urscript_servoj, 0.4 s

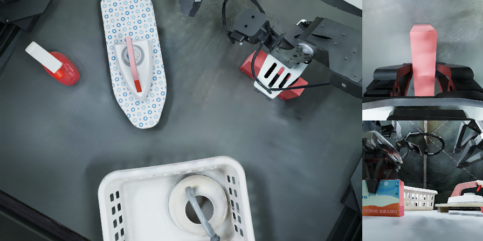R joints 40 21 16 -66 89 55, -71 -79 150, 85 41 -34, -40 7 -91, 48. L joints -12 10 23 0 57 -5, -70 124 59, 1 1 -100, -99 14 -1, 29. Camera 149 23 759, -6 -3 -100, -48 88 0
servoj([0.6921, 0.3748, 0.2875, -1.1519, 1.5494, 0.9562]) # right
rq_move(55) # right
servoj([-0.2048, 0.1770, 0.4026, 0.0048, 0.9946, -0.0858]) # left
rq_move(134) # left

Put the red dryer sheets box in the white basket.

rq_move(53) # right
servoj([-0.2052, 0.1778, 0.3962, 0.0047, 0.9999, -0.0861]) # left
rq_move(149) # left
